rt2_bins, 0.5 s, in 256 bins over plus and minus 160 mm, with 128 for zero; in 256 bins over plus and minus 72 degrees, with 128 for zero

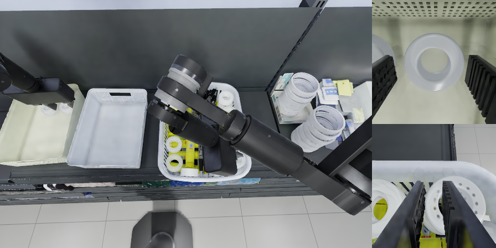R 399 -329 90, 0 -64 -77, -100 0 0, 14. L 596 231 34, 18 3 -98, 8 -100 -2, 58. Camera 256 -177 554, 45 -3 -89, -3 -100 2

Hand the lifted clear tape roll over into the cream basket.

0 137 154 192 150 129 127 255 115 123 208 117 129 126 24
